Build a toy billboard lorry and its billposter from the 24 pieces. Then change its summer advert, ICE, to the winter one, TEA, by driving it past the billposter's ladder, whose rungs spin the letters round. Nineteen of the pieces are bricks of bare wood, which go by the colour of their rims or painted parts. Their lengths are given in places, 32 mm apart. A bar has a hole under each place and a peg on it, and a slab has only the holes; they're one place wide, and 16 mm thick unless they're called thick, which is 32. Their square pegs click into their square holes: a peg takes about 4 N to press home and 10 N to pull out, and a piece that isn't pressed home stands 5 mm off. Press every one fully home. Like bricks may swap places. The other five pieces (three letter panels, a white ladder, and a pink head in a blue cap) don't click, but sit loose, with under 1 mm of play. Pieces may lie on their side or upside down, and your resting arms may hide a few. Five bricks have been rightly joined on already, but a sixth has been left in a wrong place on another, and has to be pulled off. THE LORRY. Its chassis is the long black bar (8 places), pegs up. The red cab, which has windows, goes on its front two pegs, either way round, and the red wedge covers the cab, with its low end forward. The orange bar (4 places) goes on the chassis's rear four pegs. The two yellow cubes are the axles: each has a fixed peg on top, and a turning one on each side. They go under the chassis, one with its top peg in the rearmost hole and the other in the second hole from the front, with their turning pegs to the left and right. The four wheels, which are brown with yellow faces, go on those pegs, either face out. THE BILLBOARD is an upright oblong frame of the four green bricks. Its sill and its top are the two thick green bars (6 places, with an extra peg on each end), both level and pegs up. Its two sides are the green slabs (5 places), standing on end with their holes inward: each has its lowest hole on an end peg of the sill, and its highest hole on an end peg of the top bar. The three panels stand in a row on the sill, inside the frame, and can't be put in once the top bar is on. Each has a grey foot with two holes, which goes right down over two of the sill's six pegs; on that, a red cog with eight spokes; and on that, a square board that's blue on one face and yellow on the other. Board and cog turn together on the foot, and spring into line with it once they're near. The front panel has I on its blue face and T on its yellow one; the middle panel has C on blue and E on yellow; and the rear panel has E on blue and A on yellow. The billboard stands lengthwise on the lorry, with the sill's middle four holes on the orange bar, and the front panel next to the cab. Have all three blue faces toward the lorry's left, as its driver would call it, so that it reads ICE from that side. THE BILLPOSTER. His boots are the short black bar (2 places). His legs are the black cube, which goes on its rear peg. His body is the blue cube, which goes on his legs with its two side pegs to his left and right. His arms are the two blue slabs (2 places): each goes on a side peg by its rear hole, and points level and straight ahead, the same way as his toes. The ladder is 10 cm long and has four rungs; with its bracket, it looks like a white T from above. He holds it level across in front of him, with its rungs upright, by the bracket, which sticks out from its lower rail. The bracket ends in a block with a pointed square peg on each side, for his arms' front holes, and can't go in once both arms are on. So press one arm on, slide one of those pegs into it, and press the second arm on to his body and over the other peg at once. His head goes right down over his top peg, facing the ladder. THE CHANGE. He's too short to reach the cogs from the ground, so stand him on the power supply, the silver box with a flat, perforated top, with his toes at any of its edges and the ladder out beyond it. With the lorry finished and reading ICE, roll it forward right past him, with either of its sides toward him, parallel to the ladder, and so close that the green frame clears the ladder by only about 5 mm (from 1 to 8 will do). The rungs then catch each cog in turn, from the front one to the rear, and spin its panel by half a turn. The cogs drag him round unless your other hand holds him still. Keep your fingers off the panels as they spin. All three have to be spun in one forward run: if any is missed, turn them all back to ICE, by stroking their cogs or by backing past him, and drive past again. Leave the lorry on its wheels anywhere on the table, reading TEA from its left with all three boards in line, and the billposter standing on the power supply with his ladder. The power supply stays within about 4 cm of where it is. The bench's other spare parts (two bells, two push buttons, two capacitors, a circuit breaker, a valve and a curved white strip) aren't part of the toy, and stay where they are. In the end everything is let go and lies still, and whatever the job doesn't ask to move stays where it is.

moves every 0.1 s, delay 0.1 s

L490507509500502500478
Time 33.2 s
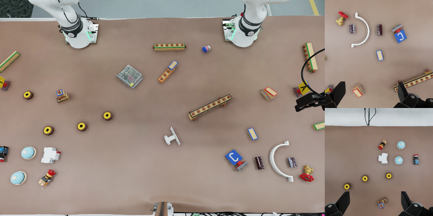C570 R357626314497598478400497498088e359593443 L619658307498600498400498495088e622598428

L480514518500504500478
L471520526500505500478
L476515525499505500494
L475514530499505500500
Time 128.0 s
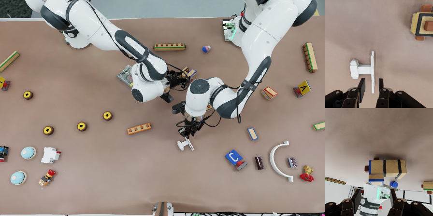C570 R527738389567549556430518569054e404636409 L528742302500596470588514545027e602627399

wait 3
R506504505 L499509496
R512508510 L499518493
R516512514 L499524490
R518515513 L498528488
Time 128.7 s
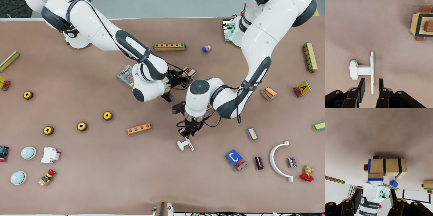C570 R528738391567548557429518568054e404637409 L528743302500596471588513546027e602627398

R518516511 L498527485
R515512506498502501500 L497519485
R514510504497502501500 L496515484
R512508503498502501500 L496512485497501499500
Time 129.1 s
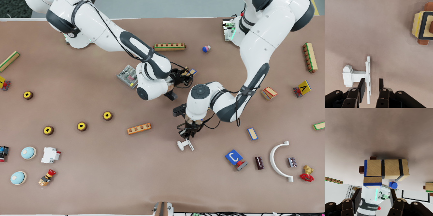C570 R531742394567547557429518568054e406639409 L529750302499596473588514546027e602631396

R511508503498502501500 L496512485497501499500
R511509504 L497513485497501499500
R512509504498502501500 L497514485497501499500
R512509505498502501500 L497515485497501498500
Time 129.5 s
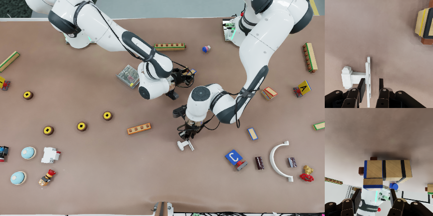C570 R533743396567548557429519568054e408641409 L529752301498596473588515546027e601633395

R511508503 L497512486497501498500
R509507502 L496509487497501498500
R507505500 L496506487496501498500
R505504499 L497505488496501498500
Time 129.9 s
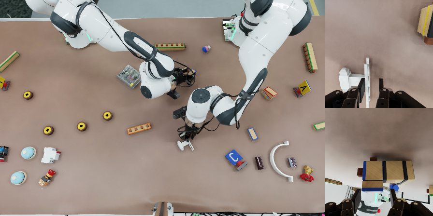C570 R535744397567548557429519567054e409642410 L528754300498596473588515546027e601634394

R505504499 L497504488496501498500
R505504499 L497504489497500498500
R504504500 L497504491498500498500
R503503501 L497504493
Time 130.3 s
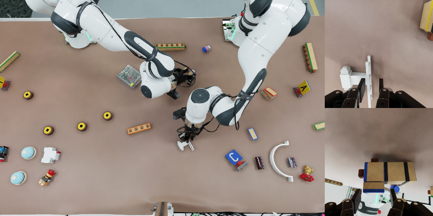C570 R535744397567549556429519568054e409642410 L528754298499596471588515544027e600635394

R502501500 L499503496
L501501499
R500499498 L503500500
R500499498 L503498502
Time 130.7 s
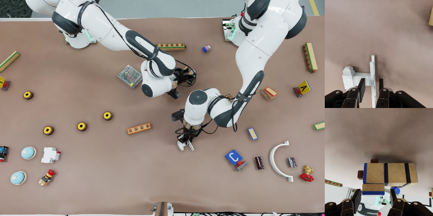C570 R536745397567550555429520568054e410642410 L527756297499595470589515544027e599637393

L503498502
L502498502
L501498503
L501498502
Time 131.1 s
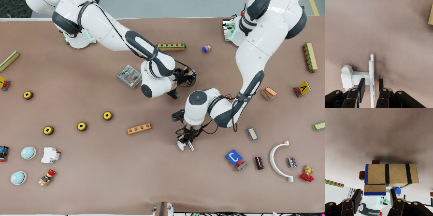C570 R536745396567549555430519569054e410642410 L528756297500596470588514545027e599637393

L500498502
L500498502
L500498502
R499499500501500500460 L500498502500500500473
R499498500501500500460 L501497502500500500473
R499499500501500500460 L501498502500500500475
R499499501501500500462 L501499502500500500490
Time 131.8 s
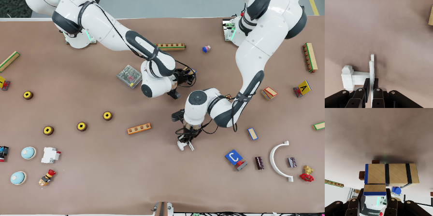C570 R536745396568549555430519569035e410642411 L527756297500596470588514545008e599637393

R499499501500500500469 L501500502
R499499501500500500469 L501500503
R499499501500500500469 L501501503
L501500502
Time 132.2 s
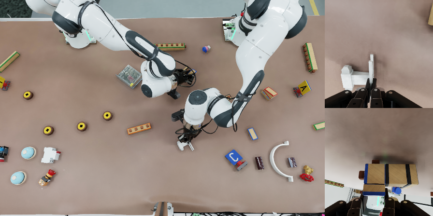C570 R536745396568549555430519569031e410642411 L527755297500596470588514545004e599637394

hold
hold
hold
hold
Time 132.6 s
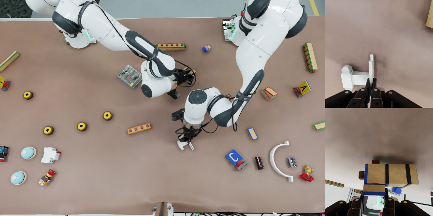C570 R536745396568549555430519569031e410642411 L528755297500596470588514545004e599637394

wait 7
R499487500
R498475500
R491468491494497496490
R483466482489496493490
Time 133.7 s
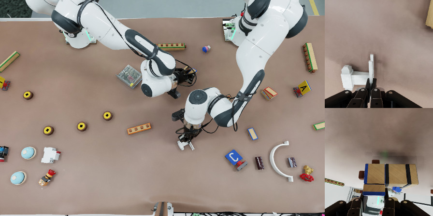C570 R537742396568549555430520569031e409640411 L528755297500596470588514545004e599637394

R474471473484493490490
R468477467481492488490
R465484466479491487490
R466487467479490487490
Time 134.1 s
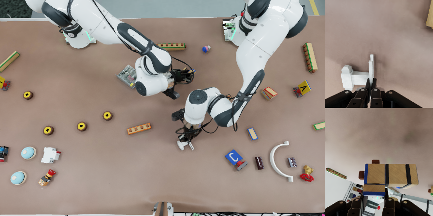C570 R532733388570551551429536561031e404633411 L528755297500596470588514545004e599637394

R467490468478490487490
R470491469478490487490
R471493469477490488490
R472495469477490488490
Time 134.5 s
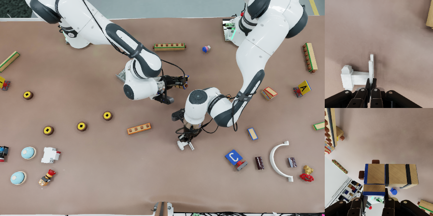C570 R521729377572552545431559542031e398628410 L528755297500596470588514545004e599637394

R472497468477490488490
R472499468476490489490
R472500467476490489490
R472500466475490489490
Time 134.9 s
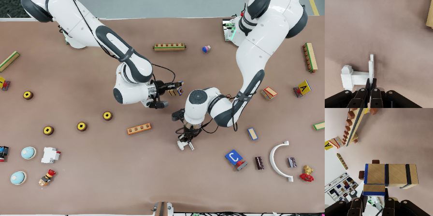C570 R514729368574553541435572524031e393626409 L528755297500596470588514545004e599637394

R473500465475490490490 L500494500
R473501465475490490490 L500487500
R473501465474490491490 L499481501499499500496
R473501465474490491490 L499476502
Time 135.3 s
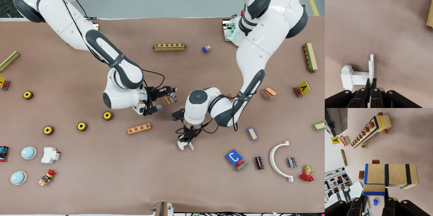C570 R504728357577553535444583498031e388625407 L527754297499595470588515545004e600636394

R473501465474490492490 L497477508496497501496
R473501464474490492490 L495479514495494502496
R473501464474490492490 L494482518493492503496
R473502464473490493490 L493484520491492503496
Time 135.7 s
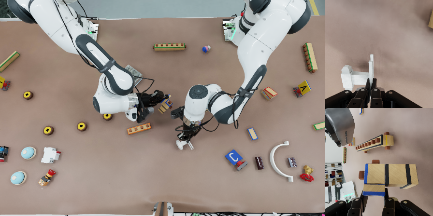C570 R496728347580553529453584473031e383625405 L525748298497594466586520547004e599631397

R473502464473490493490 L494485519490491503496
R473503464473489494490 L494486519489491503496
R473503464473489494490 L494486518489491503496
R474503463473489494490 L493486517489491504496
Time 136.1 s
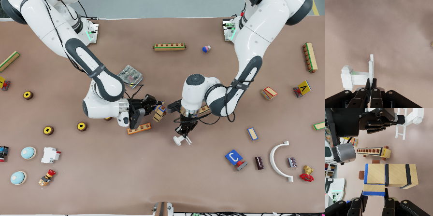C570 R488728337581553523463578449031e379625403 L521745304496590456581529552004e597626401

R486502464478491496490 L493485517489491505496
R498501465482493497490 L493484516489491505496
R506502473488495498490 L493484515489491505496
R510503480492497499490 L492483515489491505496
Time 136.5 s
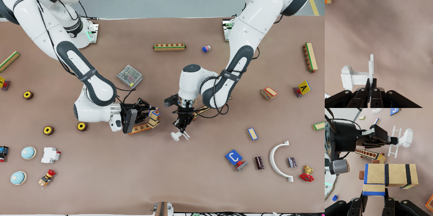C570 R483727330582554519470569434031e376625402 L518743309495584447574539555004e592622407

R509506484495498500490 L491483514489491506496
R506508486495498500490 L491483514489491507496
R505508486496498500490 L491483514489492507496
R505508487496499500490 L490482513489492507496
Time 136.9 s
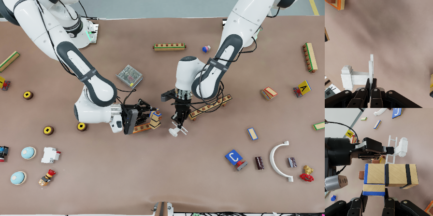C570 R484727329582554519471568433031e376626401 L515741314494578438566549556004e588619412

R505506488497499500490 L490482513489492507496
R504504491 L491481512488492507496
R502501494 L491480511488492507496
R500499497 L491480511487491507496
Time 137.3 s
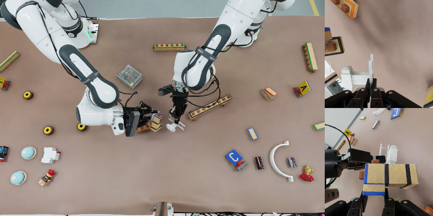C570 R485729326582555519472566431031e377629400 L511739320492572431558560555004e585616416

R499498500 L490479511487492507496
R498497502 L490479511487492507496
R498498503 L493482507490494505496
R498499503 L492484505492495503496
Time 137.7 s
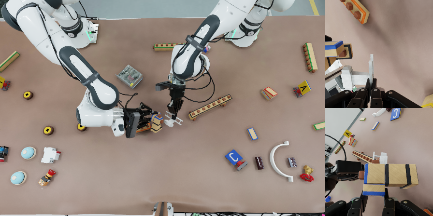C570 R485728325582554518472566431031e377630399 L508737325491564424550569553004e582615420

R498499503 L493486502494497502496
R498499503 L493487501495497502496
R498499503 L494488499495498501496
R498499503 L494488500496498501496
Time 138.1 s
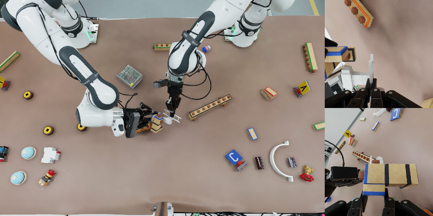C570 R485728325582554518472566431031e377630399 L506737327492563423548571552004e581615422

R498499503 L492489500496498501496
R498499503 L491490501496498501496
R498499503 L490490502496498501496
R498499503 L492491500496498500496
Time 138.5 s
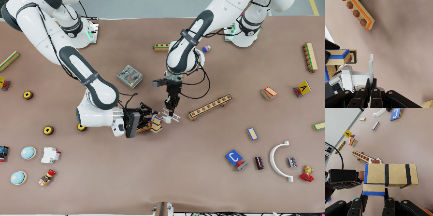C570 R485728325582554518472566431031e376630399 L504736328491562422547571552004e581615422

R498499503 L494491499496498500496
R498499503 L496492497497498500496
R499500502 L497492496497498500496
L498492496497498500496
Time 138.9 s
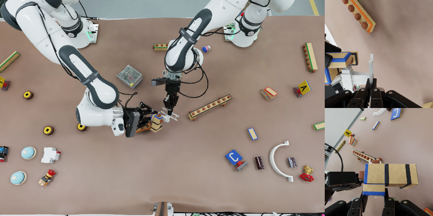C570 R485728326582555519472566430031e376629399 L503736329491562422547572551004e580615423

L498492496497498500496
L497493497498498500496
L497494498
L497495498
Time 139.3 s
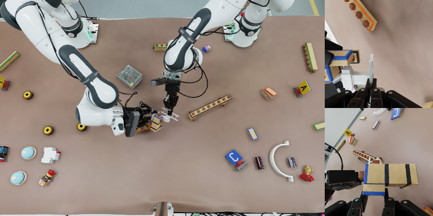C570 R485728326582555519472566431031e376629400 L503735328492560420547572550004e580615423

L499497498
L500499498
hold
L501501499
